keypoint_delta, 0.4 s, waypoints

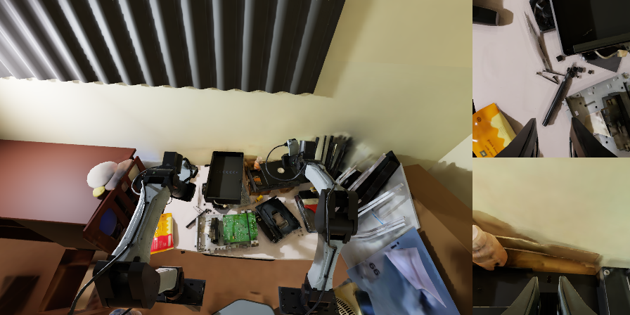R 265 698 662, -25 60 76, 95 2 30, 15. L -178 647 408, 12 91 39, 96 -1 -28, 24. Camera 853, 2 73 69, 100 -2 0

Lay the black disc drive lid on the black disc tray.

R485517358462495477447495488 L500500500496499501505499499
